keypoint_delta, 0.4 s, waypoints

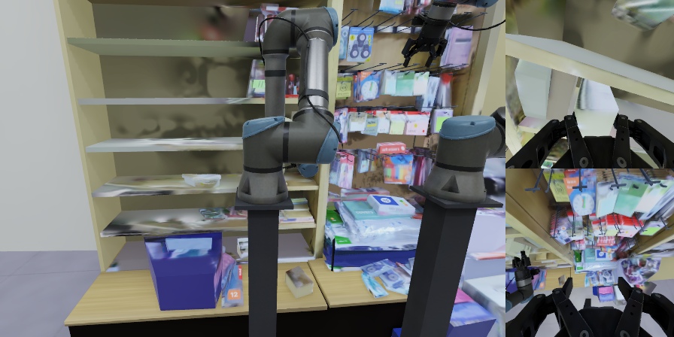R 663 -138 1100, -2 88 48, 100 0 2, 88. L 177 151 1258, -16 -33 93, -95 31 -5, 63. Camera 887, 0 25 97, 100 0 0

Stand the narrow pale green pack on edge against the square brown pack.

L499506505550479503477516499
